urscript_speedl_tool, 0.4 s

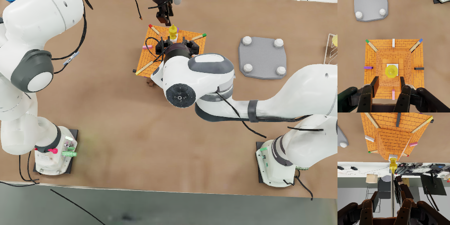R 38 718 537, 0 54 84, -100 1 0, 47. L 16 800 699, 26 96 -4, -20 1 -98, 45. Camera 1205, 2 94 35, 100 -2 0

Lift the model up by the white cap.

speedl(in_tool([0.000, 0.000, 0.000, 0.00, 0.00, 0.00]), a=5) # right
rq_move(116) # right
speedl(in_tool([-0.003, 0.001, -0.005, 0.00, 0.00, 0.00]), a=5) # left
rq_move(124) # left
